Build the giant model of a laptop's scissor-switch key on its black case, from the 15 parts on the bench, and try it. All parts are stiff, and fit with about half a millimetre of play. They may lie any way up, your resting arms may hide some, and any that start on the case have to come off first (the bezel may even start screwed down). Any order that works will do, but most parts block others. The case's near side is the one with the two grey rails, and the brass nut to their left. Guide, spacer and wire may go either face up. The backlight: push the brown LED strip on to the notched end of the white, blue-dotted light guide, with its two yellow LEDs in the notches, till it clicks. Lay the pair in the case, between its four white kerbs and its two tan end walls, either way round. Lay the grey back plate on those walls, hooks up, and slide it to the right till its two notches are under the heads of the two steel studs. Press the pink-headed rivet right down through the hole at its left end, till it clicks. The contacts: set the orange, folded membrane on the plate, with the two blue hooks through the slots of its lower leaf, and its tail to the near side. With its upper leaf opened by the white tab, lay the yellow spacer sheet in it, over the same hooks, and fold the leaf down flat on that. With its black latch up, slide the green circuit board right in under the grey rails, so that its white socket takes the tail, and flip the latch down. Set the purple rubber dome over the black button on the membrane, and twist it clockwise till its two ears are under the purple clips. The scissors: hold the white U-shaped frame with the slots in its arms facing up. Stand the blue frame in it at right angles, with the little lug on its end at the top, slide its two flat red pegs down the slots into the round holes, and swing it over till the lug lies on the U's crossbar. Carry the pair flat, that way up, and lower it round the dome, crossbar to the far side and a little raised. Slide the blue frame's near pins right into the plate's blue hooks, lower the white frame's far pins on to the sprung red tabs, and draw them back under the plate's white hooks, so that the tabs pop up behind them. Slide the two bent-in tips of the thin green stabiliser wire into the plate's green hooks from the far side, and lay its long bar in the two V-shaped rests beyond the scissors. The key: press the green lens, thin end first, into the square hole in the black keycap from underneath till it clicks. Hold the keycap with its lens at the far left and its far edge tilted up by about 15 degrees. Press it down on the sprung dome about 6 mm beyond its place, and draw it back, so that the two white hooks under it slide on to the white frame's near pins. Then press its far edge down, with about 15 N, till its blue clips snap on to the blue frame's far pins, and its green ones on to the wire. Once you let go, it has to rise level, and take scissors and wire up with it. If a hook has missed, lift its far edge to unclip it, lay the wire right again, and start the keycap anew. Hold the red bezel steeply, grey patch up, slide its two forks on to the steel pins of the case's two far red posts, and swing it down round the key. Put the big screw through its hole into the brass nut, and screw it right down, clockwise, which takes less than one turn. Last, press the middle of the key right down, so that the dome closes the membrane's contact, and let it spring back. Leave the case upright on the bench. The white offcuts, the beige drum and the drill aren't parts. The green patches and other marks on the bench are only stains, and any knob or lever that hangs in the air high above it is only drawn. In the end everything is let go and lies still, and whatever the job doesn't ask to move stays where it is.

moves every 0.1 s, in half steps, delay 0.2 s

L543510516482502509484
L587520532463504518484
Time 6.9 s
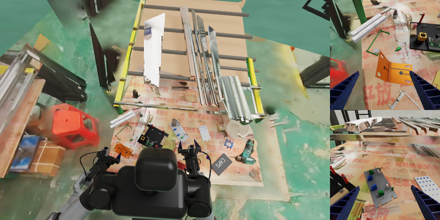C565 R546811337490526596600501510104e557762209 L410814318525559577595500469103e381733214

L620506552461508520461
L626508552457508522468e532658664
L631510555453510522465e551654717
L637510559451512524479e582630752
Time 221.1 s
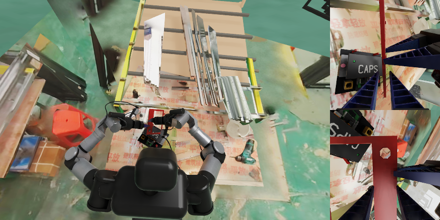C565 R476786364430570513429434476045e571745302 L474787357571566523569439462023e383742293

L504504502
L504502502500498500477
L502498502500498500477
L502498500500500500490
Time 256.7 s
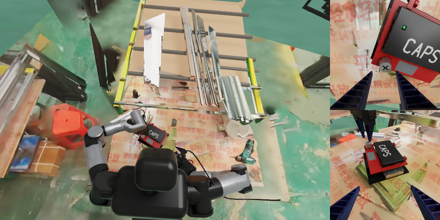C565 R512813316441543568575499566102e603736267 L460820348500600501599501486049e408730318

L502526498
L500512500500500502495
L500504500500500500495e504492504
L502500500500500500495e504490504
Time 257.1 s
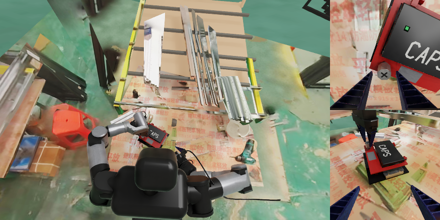C565 R512813316441543568575499566102e603736267 L460825347495600502599505486047e412732318

L500500500500500500495
L500500500500500500495
L502500498500500500495
L502500498500500500495
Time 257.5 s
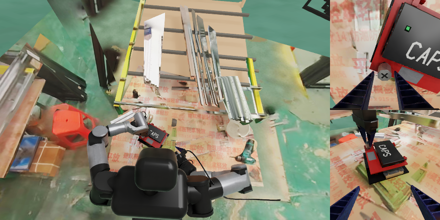C565 R512813316441543568575499566102e603736267 L460825347495600502599505486040e412731319

L502500500500500500495
L500500500500500500495
L500500500500500500495
L502500500500500500495
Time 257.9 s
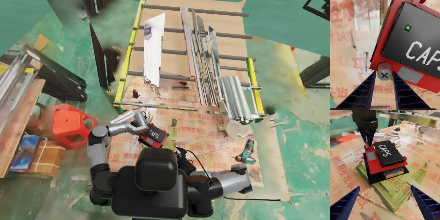C565 R512813316441543568575499566102e603736267 L460826347495600502599505486034e412731319

L502500500500500500495
L500500502500500500495
L500500502500500500495
L502500500500500500495
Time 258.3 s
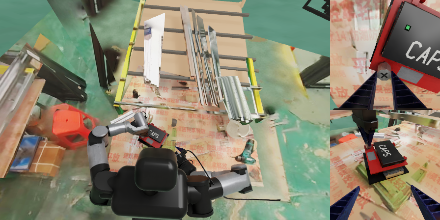C565 R512813316441543568575499566102e603736267 L460826347495600502599506486028e412731319

L502500500500500500495
L502500500500500500495
L500496500496500492508
L500494502495500486500
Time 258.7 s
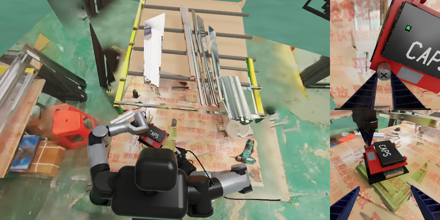C565 R512813316441543568575499566102e603736267 L460826347495600502599506486026e412731318

L498498502496498492500
hold
L500502502
L500504502
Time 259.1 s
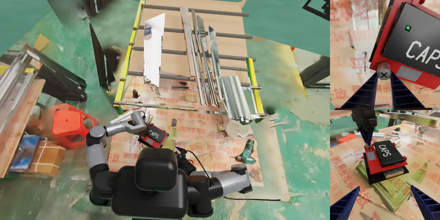C565 R512813316441543568575499566102e603736267 L460825347500600500599500486026e410731318

L500502500500540500500e506486506
L500502500500578500500e508480508
L500502502500588500500
L500502500500588500500
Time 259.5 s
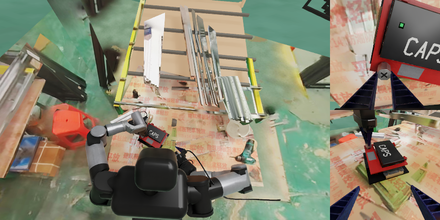C565 R512813316441543568575499566102e603736267 L460825347500600500594500466026e410730318

L502502500500588500500
L502500500500588500500
L502500500500588500500
L502502500500590500500
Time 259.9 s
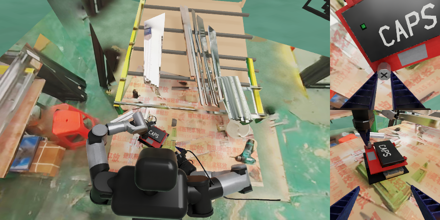C565 R512813316441543568575499566102e603736267 L460826347500600499551500414026e412727320

L502502500500590498500
L502500498500588498500
L502500498500588500500
L502502498500588500500
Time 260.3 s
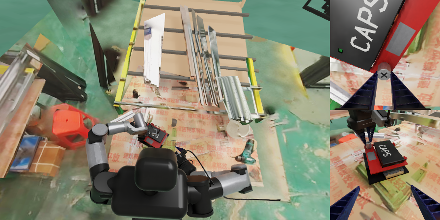C565 R512813316441543568575499566102e603736267 L460826348500600500485500401026e412726320

L502502498500588500500
L500500498500588500500
L500500498500588500500
L502502498500588500500
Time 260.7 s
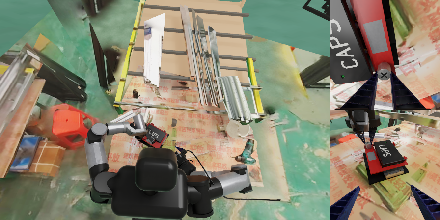C565 R512813316441543568575499566102e603736267 L460826348499600500426500433026e411724320

L500502498500588500500
L500500498498588500500
L500500498498588500500
L500502498500588500500
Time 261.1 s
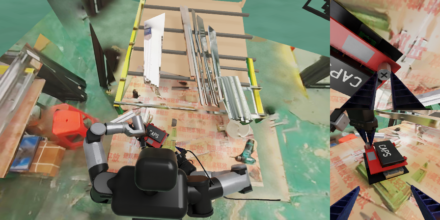C565 R512813316441543568575499566102e603736267 L460826348499600501400499495026e409722320

L500502498500588500500
L500502498500588500500e492504496
L498502498498586500500e492506496
L500502498498586500500
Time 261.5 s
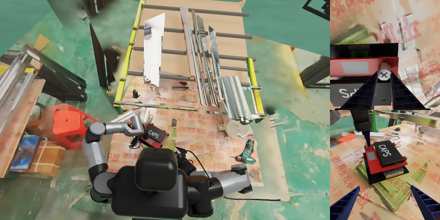C565 R512813316441543568575499566102e603736267 L460827347500600501420499560026e409721320

L500502500500586500500
L498502500500586500500
L498502500500586500500
L500502500500588500500
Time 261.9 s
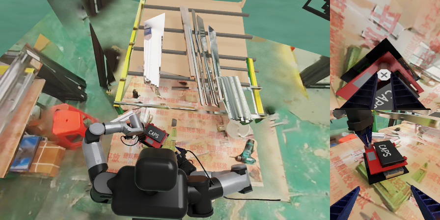C565 R512813316441543568575499566102e603736267 L460827347500600501475499597026e408721320

L498502500500588502500
L498502500500588502500
L498500500498548500514
L500500500498508500508
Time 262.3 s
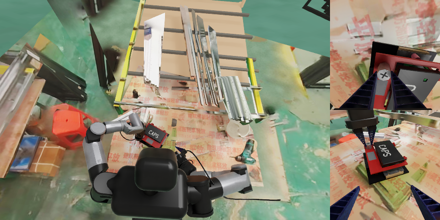C565 R512813316441543568575499566102e603736267 L460827347501600501542499591028e409721320

hold
hold
L502464500
L502430500
